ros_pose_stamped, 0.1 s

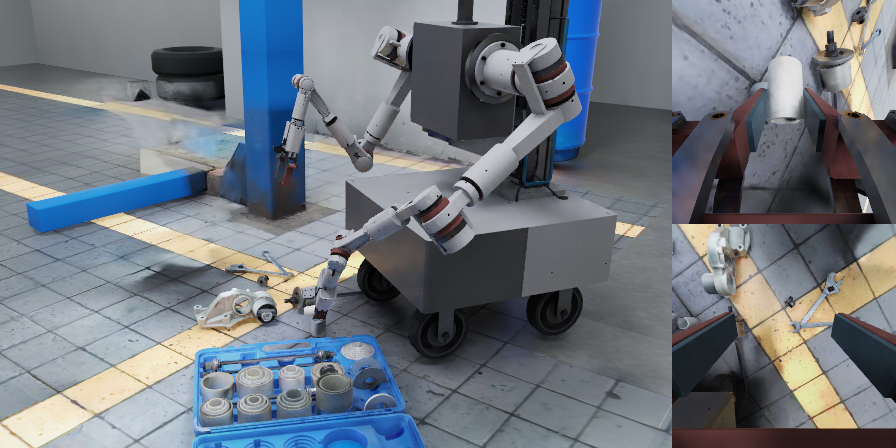R 396 -402 360, 28 1 -96, -1 -100 -1, 78. L 404 -19 94, -5 -67 -74, -29 -70 66, 30. Camera 935 1620 980, -32 -88 -34, -94 34 0
right_pose: {position: {x: 0.3959, y: -0.4022, z: 0.3596}, orientation: {x: -0.990, y: 0.007, z: -0.144, w: 0.006}}
right_gripper: {position: 0.0781}
left_pose: {position: {x: 0.4041, y: -0.0186, z: 0.0943}, orientation: {x: 0.921, y: -0.145, z: 0.028, w: 0.362}}
left_gripper: {position: 0.0301}

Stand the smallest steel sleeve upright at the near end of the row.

right_pose: {position: {x: 0.3959, y: -0.4022, z: 0.3596}, orientation: {x: -0.990, y: 0.007, z: -0.143, w: 0.005}}
left_pose: {position: {x: 0.3876, y: -0.0224, z: 0.1010}, orientation: {x: 0.929, y: -0.032, z: -0.036, w: 0.367}}
left_gripper: {position: 0.0189}
